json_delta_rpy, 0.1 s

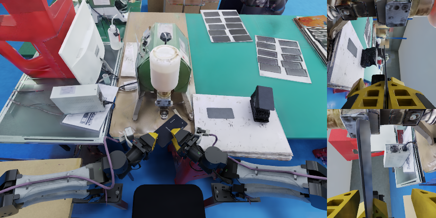R 177 -20 232, 70 71 -5, -1 -6 -100, 57. L 165 56 251, 74 -67 -2, 1 -1 100, 2. Camera -115 40 868, 55 -3 -84, -1 -100 2

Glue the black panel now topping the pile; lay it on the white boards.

{"right": {"position": {"x": -0.5, "y": -0.3, "z": -0.7}, "grip": 0.59}, "left": {"grip": 0.00}}
